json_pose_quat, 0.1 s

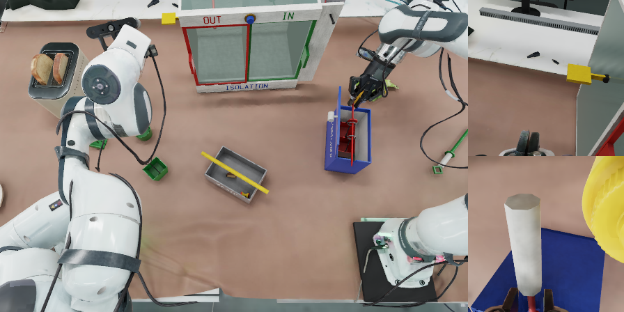R 466 -397 133, -48 35 -81, -17 -94 -31, 22. L 510 313 379, 77 9 -63, 20 -97 10, 0. Camera -50 34 1037, 33 1 -94, -1 -100 -1
{"right": {"position": [0.466, -0.397, 0.133], "rotation": [0.173, -0.949, 0.041, 0.260], "gripper": 0.022}, "left": {"position": [0.510, 0.313, 0.379], "rotation": [0.001, 0.896, 0.112, 0.429], "gripper": 0.000}}

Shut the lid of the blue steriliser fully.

{"right": {"position": [0.476, -0.404, 0.149], "rotation": [0.173, -0.949, 0.040, 0.259]}, "left": {"position": [0.500, 0.348, 0.382], "rotation": [0.024, 0.897, 0.114, 0.427]}}
